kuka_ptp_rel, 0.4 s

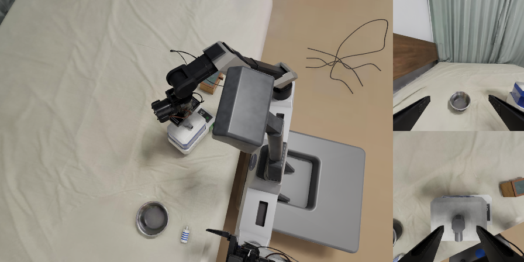R joints 44 125 -127 77 -14 70, 325 -72 232, 1 1 -100, -44 -90 -1, 51. L joints 1 1 -1 -2 -1 -2, 143 332 289, 96 0 -29, 1 -100 4, 94. Camera 207 206 1051, 7 -28 -96, -97 -26 0

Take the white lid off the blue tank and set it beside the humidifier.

R: PTP_REL {A1 0.60, A2 0.53, A3 2.30, A4 -2.49, A5 -0.53, A6 -0.77}
R: GRIP(49.8)
